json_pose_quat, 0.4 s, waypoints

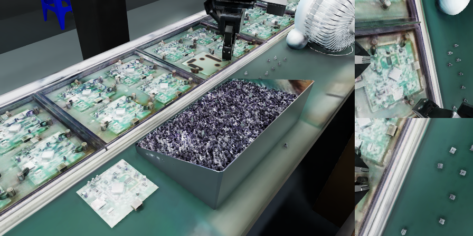R 376 4 18, -1 0 -100, 39 -92 -1, 20. L 292 126 13, 56 -16 -81, -26 -96 1, 0. Camera 771 -659 404, -51 57 -64, 74 67 1
{"right": {"position": [0.376, 0.004, 0.018], "rotation": [0.003, -0.980, -0.198, 0.004], "gripper": 0.020}, "left": {"position": [0.292, 0.126, 0.013], "rotation": [0.044, 0.943, -0.125, 0.304], "gripper": 0.000}}

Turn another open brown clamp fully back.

{"right": {"position": [0.379, 0.003, 0.035], "rotation": [0.002, -0.980, -0.200, 0.002]}, "left": {"position": [0.288, 0.128, 0.009], "rotation": [0.043, 0.946, -0.124, 0.297]}}
